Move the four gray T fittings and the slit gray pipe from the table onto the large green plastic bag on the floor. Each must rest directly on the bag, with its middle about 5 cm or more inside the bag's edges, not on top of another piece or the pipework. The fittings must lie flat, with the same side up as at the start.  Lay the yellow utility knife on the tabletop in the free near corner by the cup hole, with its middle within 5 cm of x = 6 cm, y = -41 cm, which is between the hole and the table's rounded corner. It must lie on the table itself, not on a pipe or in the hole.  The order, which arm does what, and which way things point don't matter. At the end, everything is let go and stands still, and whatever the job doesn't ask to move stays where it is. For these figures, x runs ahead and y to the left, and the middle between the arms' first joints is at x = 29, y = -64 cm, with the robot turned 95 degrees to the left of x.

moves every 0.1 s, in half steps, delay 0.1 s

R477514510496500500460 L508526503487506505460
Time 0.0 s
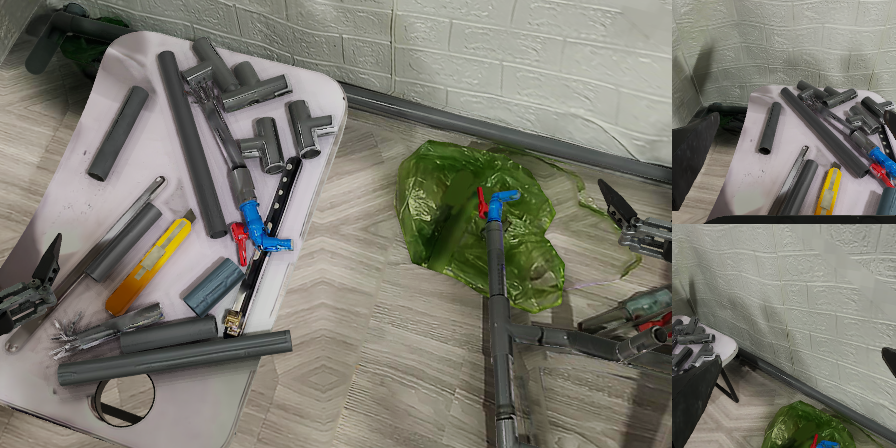C567 R578666340462527588592501539101e612676189 L419666322516526595599500484102e425678168

R454528518492502497460 L513552507475512510460
R436530522492500497460e539490536 L517562510469514513460e396440518
R432528521494498497471e550484541 L517564508469514513471e381416521
R432534519492498495483 L518570504467514513483
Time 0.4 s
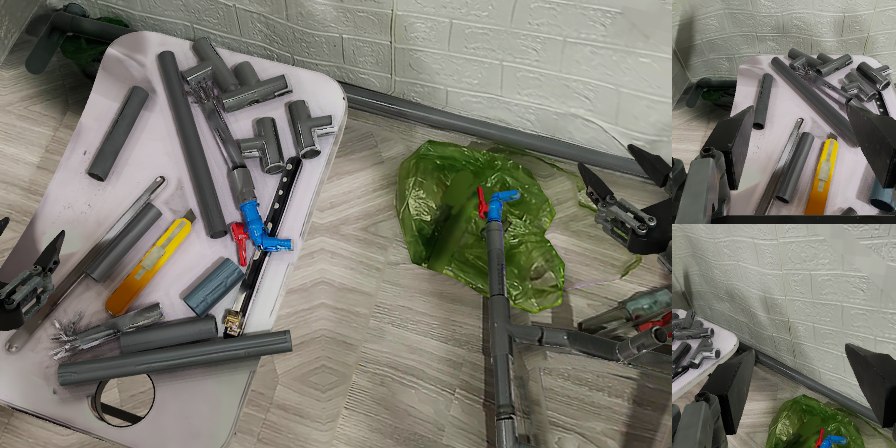C567 R571672344464532588593502537057e615676194 L422675324520542588597503476057e411670172

R434532520490500497492 L516572504467514513492
R434528522492500497500e530504567 L516570506469514513500
R433528524492500497500e535498572 L514572503467514513500e398368576
R434534522490498497500 L512572503467514513500e413370592
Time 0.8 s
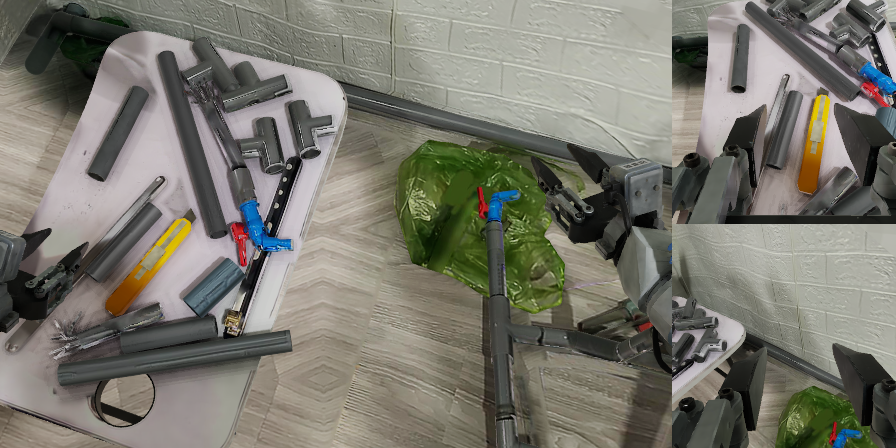C567 R558678349466538586593502536045e621677205 L426688325524562574594505466045e388648182

R436534522490500497500 L510570503468514515500
R439534524488500497500e537486598 L508572501466512515500
R438534522488500495500e538480606 L508568503466512515500e461364635
R441532524489500493500 L503566506468514515500
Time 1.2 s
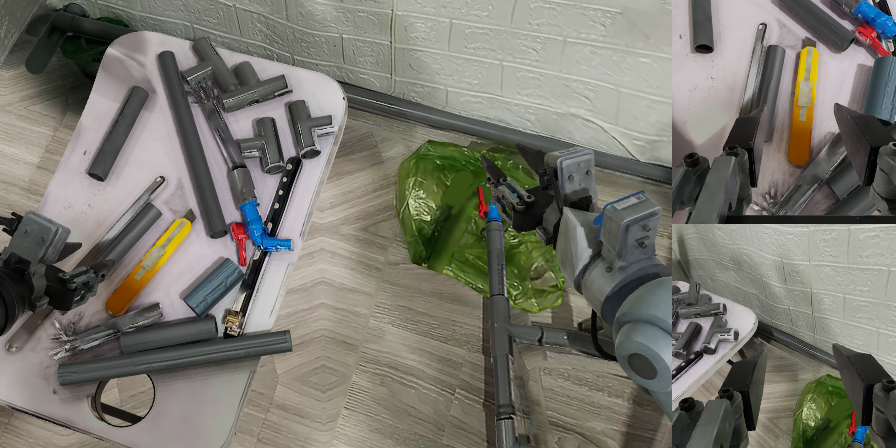C567 R546685353468545583594503535045e625677222 L429701326524580556590504456045e375623204

R436534522488500495500 L508570503469514513500
R439532524488502495500 L502560502473512511500e526376647
R437534524486502495500e489490611 L502552502477510510500e541384641
R439534526484500494500e483486613 L484536502483506512500
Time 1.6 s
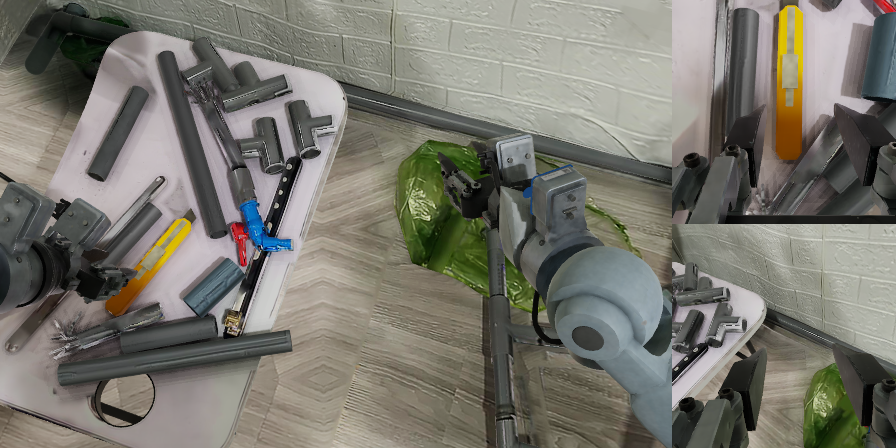C567 R534692357471554579594503533045e625677243 L432713327522591536585501447045e375600232

R443532527487500493500 L492528501487504507500
R441532526485502492500 L498516500494502501500
R437534524482502494500e452492598 L498506500e521464530
R443530529485502492500 Le525456529
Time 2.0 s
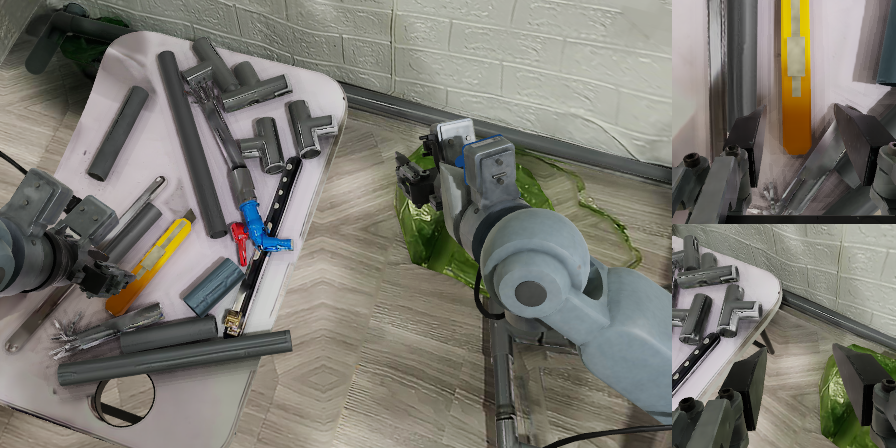C567 R522700361474564572595503532045e618676262 L431718327520594529583500444045e380591244

R443532529485504492500 L494500499
R441534526483504492500e438488582
R443534527481504492500e438480580
R445532531481504492500 Le520470522
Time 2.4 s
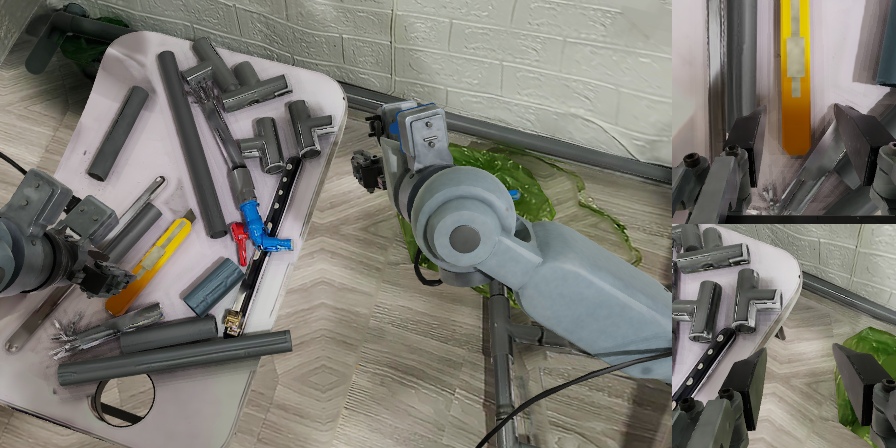C567 R511706365479574564596502529045e605675279 L431718327520594529583500444045e382587247

R445534529483504492500 Le524464524
R453532526483504492500e440472560 L496498500
R474520516490502495500e477462548
R482510520494502495500
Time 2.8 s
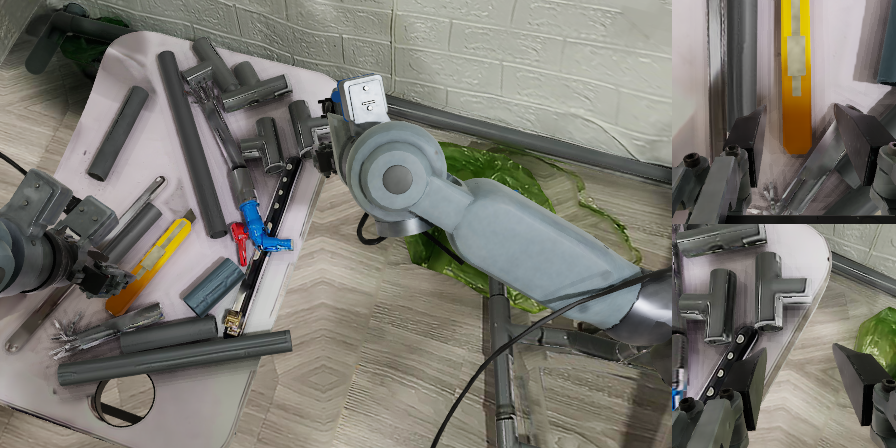C567 R500713370483582555596502527045e593672291 L431718327519594529583500444045e385583249

R477518512490502495500 Le518476518
R475516512490502495500e472466537 Le520474520
R481512510492502497500e486456539
R488506515496502496500
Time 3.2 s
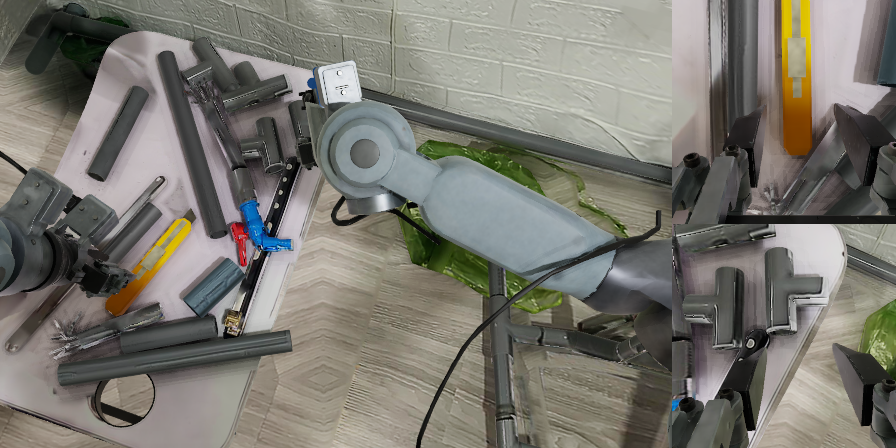C567 R495716371486586549597501526045e588667297 L431718327519594529583500444045e386581251

R489508511496500498500
R485508505496500498500e491466525
R487508507496502498500e495454530 Le513486513
R491504511498500498500 Le513486511
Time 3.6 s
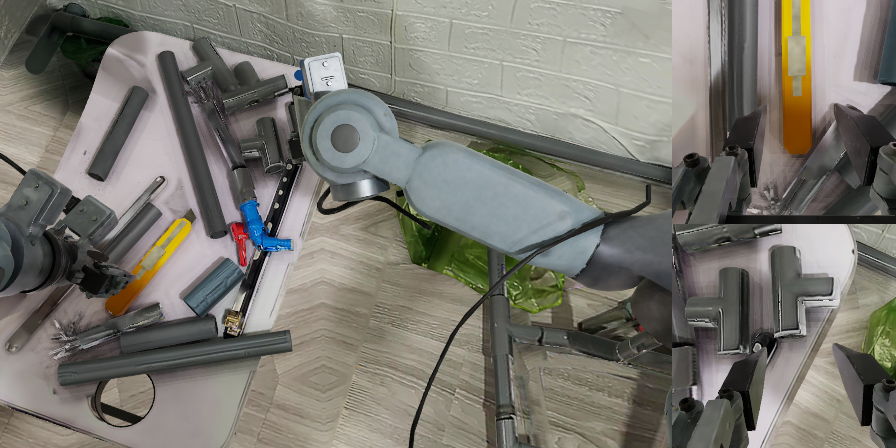C567 R493717373487587547597501525045e585661302 L431718327519594529583500445045e387580251

R491506507496500498500
R494504501e494476516
Re501478512
R504496504
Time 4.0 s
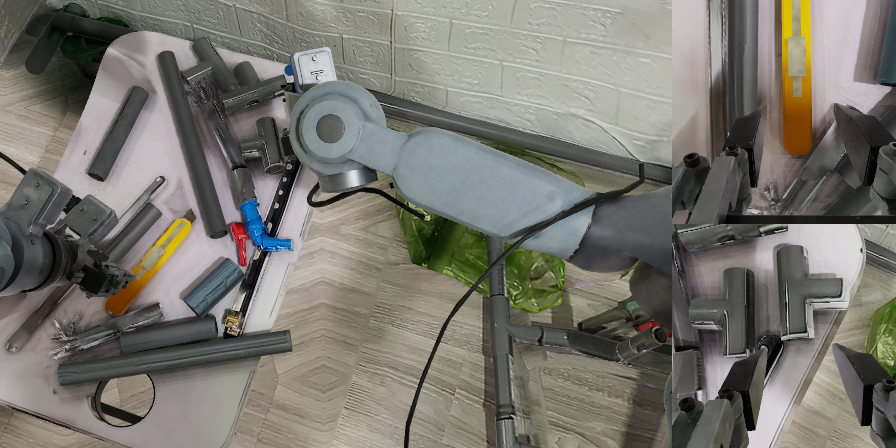C567 R491718373488589545597500525045e584657305 L431718327519594529583500444045e388579252

R502500502
hold
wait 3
R497524512 L505526507
R496544522 L511548513
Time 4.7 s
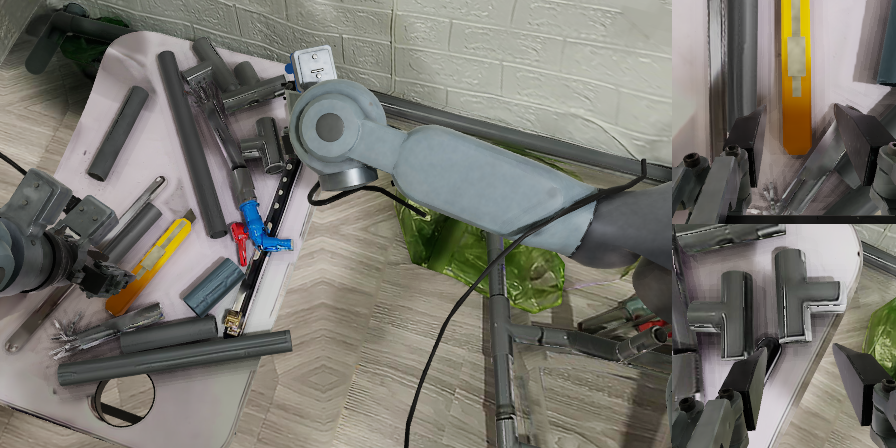C567 R491718374488588546597500525045e584655306 L431718327520594529583500444045e388579253

R498552520 L509554513
R499534510e496472516 L503530510
R497526508e498462520 L501524510
R500518518 L503524512
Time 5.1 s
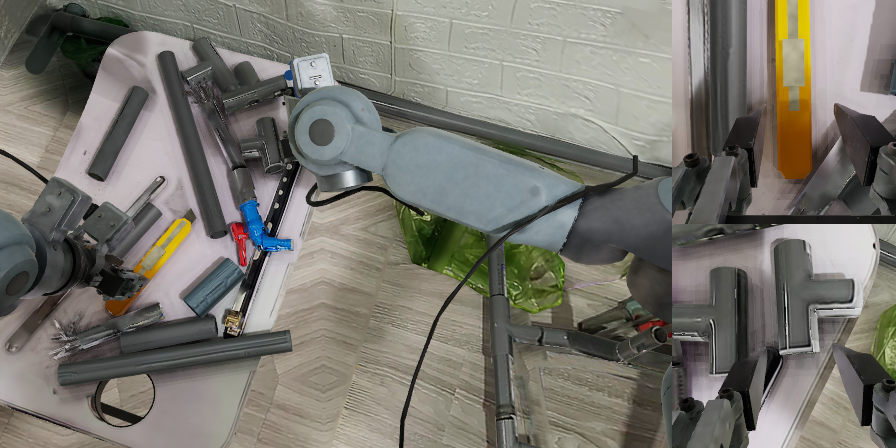C567 R490726377488589545597501525045e582654307 L433726329520594529583500444045e390583260

R503524514 L503526508
R497520508 L501520508
R496518504e495480510 L499518508
R496518504e495476512 L499516508
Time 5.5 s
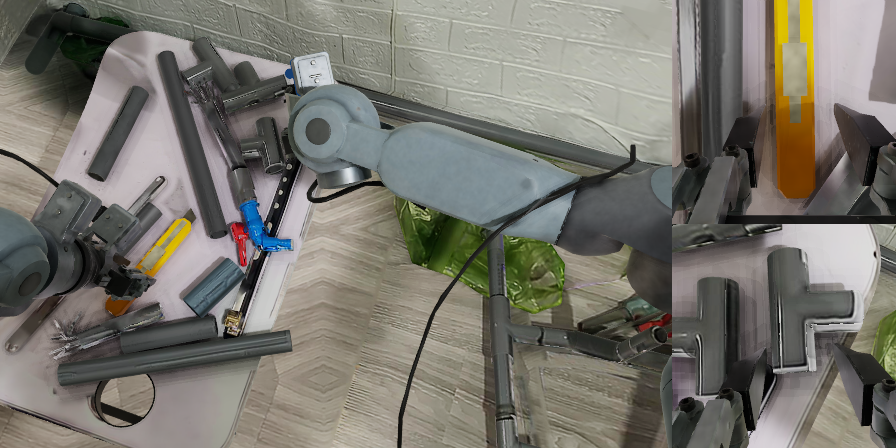C567 R490730380488588545597500524045e581652308 L434730330520594529583500444045e391586264

R497512508 L501514508
R497512508 L501514508
R497512506 L501514508
R498508502e495488506 L497508506
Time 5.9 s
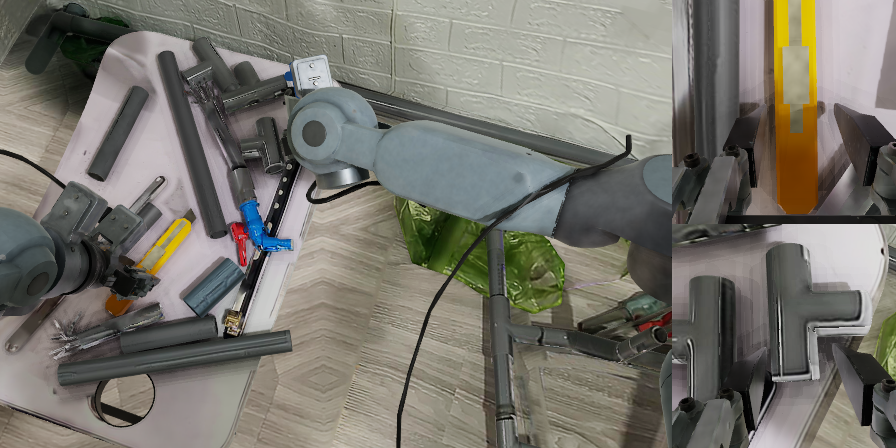C567 R490732381489588545597500524045e580649310 L435733331520594529583500444045e392588266

R498506498e497488506 L498502504
L498500504
R496500500
R496500498
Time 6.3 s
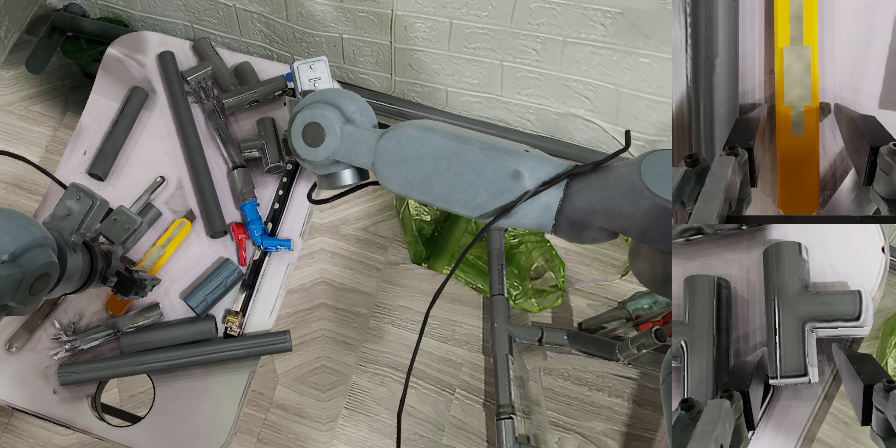C567 R490733382489588545597500524045e580648310 L435734331520594529583500444045e392588267

R496500498
R496500498
R496500498
hold
hold
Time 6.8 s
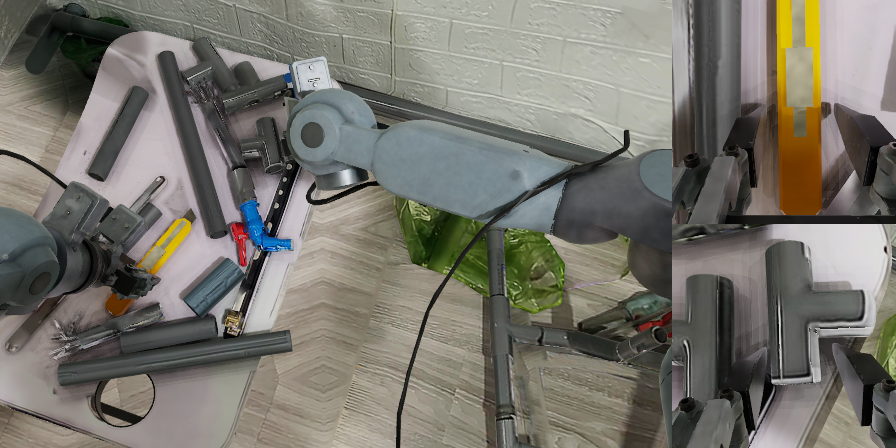C567 R490733381489588545597500525045e579648310 L435734332519594529583500444045e392589267

hold
R500500500500500500460 L500500500500498502460
R500500500500500500460 L500500500500498502460
R500500500500500500466 L504500496498500500466
R500500500500500500472 L502500496498502500474
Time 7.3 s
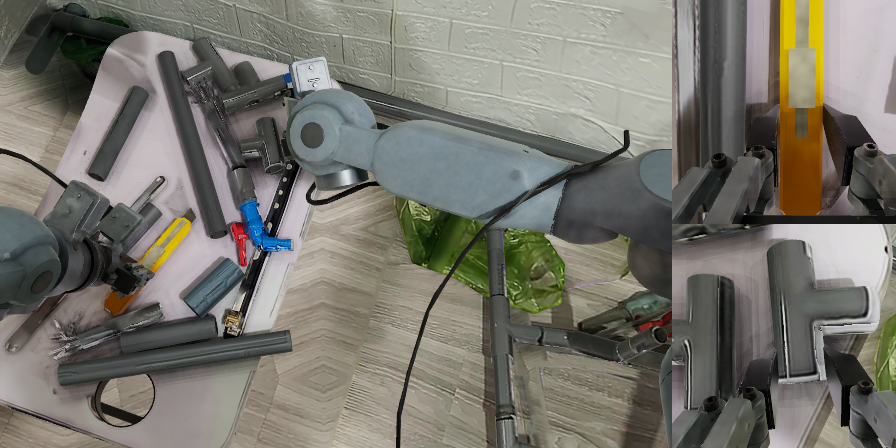C567 R490733381489588545597500525029e579648310 L434734332519594529584501445027e392589267

R500500500500500500472 L500500498500500500474
R500500500500500500472 L498500500500500500474
R508456501 L500454496
R516412504 L501410492
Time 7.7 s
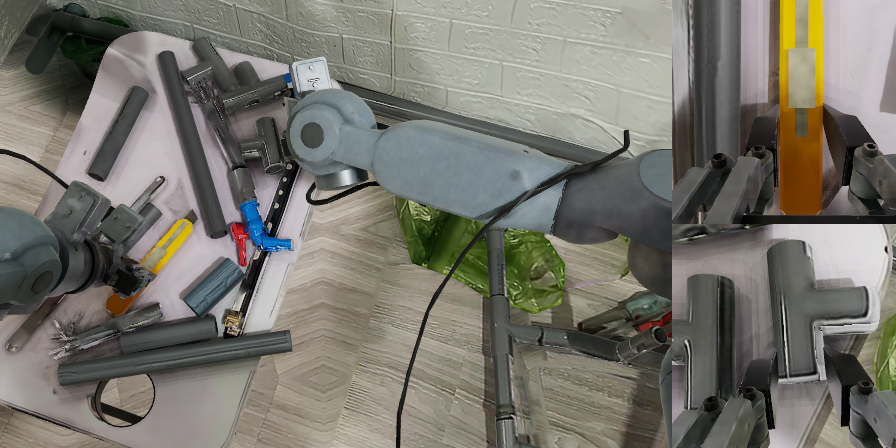C567 R490733381489589545597500525029e580647310 L434733331519594528583500445027e392587266

R538430518 L514414477502508500490
R556482520 L523450452502516500490
R571526511500502500490 L525482430498518498490e479488450
R569534509 L525488430498516498490e478496454
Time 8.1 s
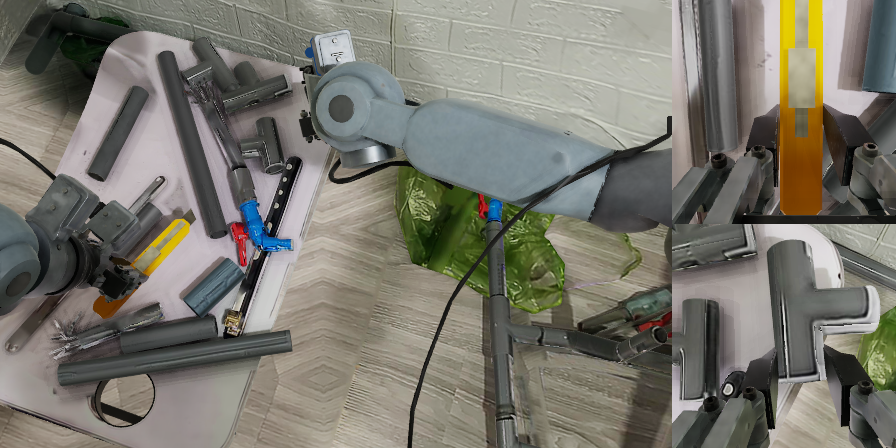C567 R498724383488588546597500525029e588643310 L437720325520594527579501439027e390579256

R565536508e541486490 L525492432500516498490
R567538511e537482492 L527494432500518500490
R567536515500502498490 L527498430500518500490
R567538515 L529500430500518498490
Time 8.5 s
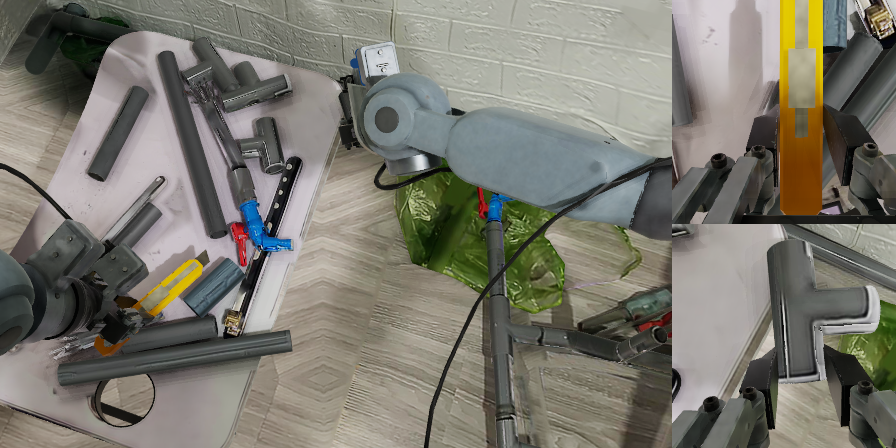C567 R510731385488588545597501525029e596642307 L441719312523594525571501430027e386578248

R565544512 L527502430498516498490
R567548511500504498490 L527504430498516498490
R565550512 L527504432500518498490e487506471
R563550512e519498492 L527506430500518500490e487508471
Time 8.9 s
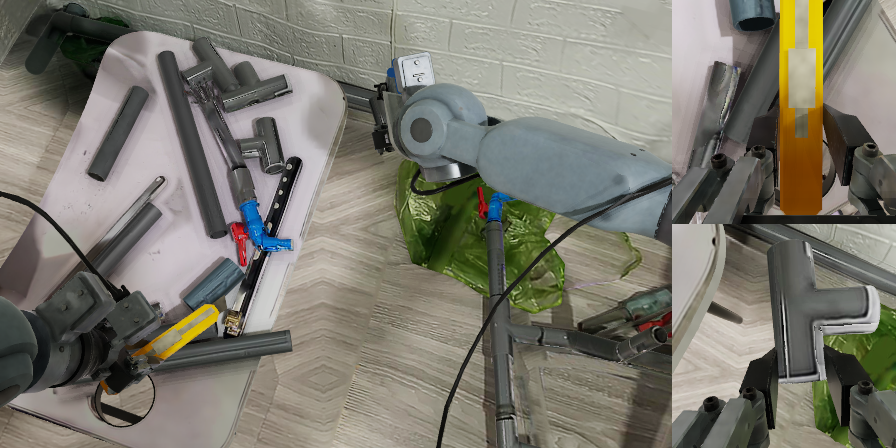C567 R521739387489588546597500524029e601643305 L445720299526594522562501422027e385577244

R559548510e515494493 L527512430498516500490
R557540512500504498490 L527518430498518498490
R543530512 L522518442500514498490
R547540511 L514540459498508500490
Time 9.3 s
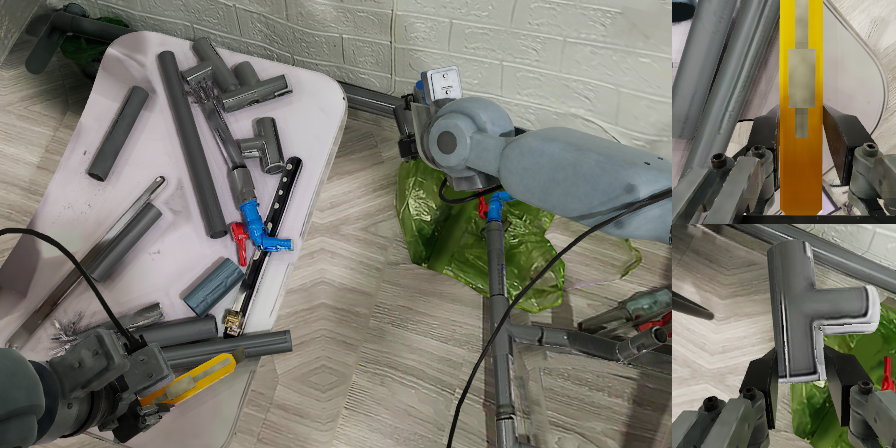C567 R531747389489588546597500523029e604643303 L449722286529594518552501415027e384579241

R553550509 L510558477
R565556510 L505554486500502498490e484556519
R565556510 L503538492e487542509
R563554512 L502518498
